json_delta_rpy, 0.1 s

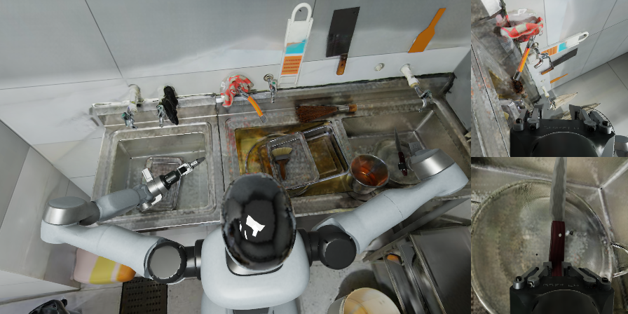R 411 -811 94, 39 -32 -86, -8 -95 32, 16. L 448 142 293, 40 -90 19, -47 -3 88, 44. Camera -164 44 1263, 53 -4 -85, -10 -99 -2

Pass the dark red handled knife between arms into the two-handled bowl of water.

{"right": {"position": {"x": -0.9, "y": 0.4, "z": -11.0}, "grip": 0.00}}
